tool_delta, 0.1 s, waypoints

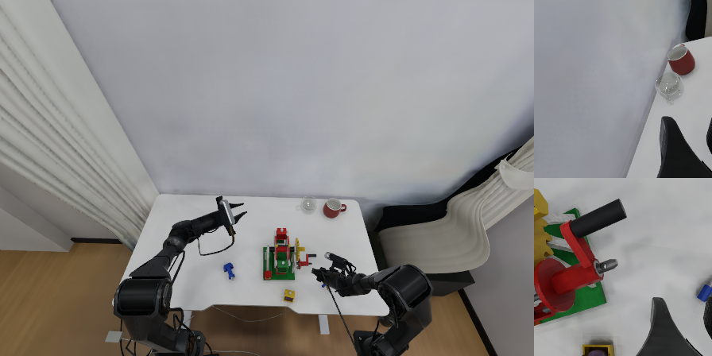R 254 976 316, -14 89 44, 91 28 -29, 30. L -78 721 470, 77 27 58, 38 54 -75, 24. Camera 1103, 2 75 66, 100 -2 0

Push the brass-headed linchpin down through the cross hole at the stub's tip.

R486536517491485465501 L500500500500500500501
